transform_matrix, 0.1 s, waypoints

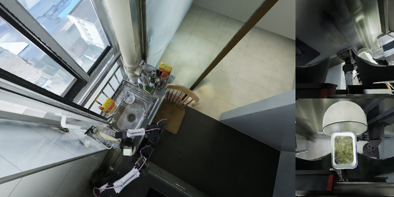R 164 148 127, -35 61 -71, -88 -47 4, 82. L 103 358 193, 10 12 -99, 82 -57 1, 86. Camera 60 -47 1349, 15 -27 -95, -88 -48 0
right matrix: 0.310 -0.883 -0.353 0.164 -0.643 -0.468 0.606 0.148 -0.700 0.039 -0.713 0.127; gripper: 0.082
left matrix: 0.563 0.821 0.096 0.103 0.812 -0.571 0.124 0.358 0.157 0.008 -0.988 0.193; gripper: 0.086

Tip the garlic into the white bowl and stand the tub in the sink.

right matrix: 0.198 -0.890 -0.412 0.162 -0.445 -0.456 0.771 0.143 -0.873 0.031 -0.486 0.132; gripper: 0.056
left matrix: 0.564 0.820 0.093 0.103 0.810 -0.572 0.127 0.358 0.157 0.004 -0.988 0.193; gripper: 0.087
